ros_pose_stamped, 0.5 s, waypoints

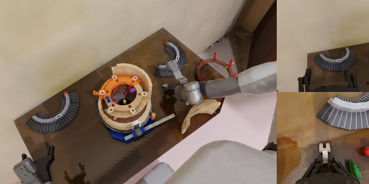R 419 -393 24, 58 -16 -80, -26 -97 0, 10. L 469 216 214, 96 -15 -25, -16 -99 -1, 72. Camera 130 48 901, 37 -31 -88, -65 -76 0
right_pose: {position: {x: 0.4187, y: -0.3931, z: 0.0237}, orientation: {x: 0.941, y: -0.123, z: 0.311, w: 0.043}}
right_gripper: {position: 0.0104}
left_pose: {position: {x: 0.4691, y: 0.2165, z: 0.2143}, orientation: {x: 0.789, y: -0.066, z: 0.610, w: 0.043}}
left_gripper: {position: 0.0720}

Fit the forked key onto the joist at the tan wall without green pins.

right_pose: {position: {x: 0.4466, y: -0.3723, z: 0.1195}, orientation: {x: 0.959, y: 0.114, z: 0.257, w: 0.045}}
right_gripper: {position: 0.0000}
left_pose: {position: {x: 0.4691, y: 0.2165, z: 0.2142}, orientation: {x: 0.789, y: -0.066, z: 0.609, w: 0.043}}
left_gripper: {position: 0.0724}
